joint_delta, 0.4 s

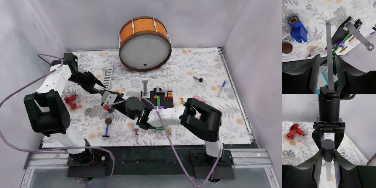R joints 67 115 65 56 9 -28, 262 211 215, 52 84 12, 72 -51 46, 20. L joints 8 98 79 -62 31 -41, 327 246 148, 20 -49 -85, 66 -57 49, 30. Camera -126 23 853, 51 2 -86, 0 -100 -2

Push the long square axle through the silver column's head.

R500500500500500500480 L482523507460531459499
